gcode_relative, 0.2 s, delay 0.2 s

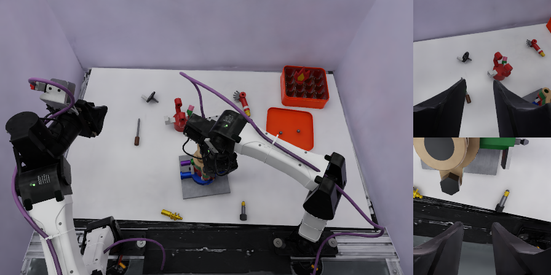R 174 -27 198, 23 2 -97, 23 -97 3, 32. L 258 286 401, 95 -30 -12, -29 -95 9, 32. Camera -166 15 965, 51 0 -86, 0 -100 0

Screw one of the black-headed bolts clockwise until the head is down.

T1 G91 G1 X1.2 Y0.2 Z0.7 A1.0 B-0.7 C5.4 S31.5
T2 G91 G1 X0.0 Y0.0 Z0.0 A0.0 B0.0 C0.0 S30.7
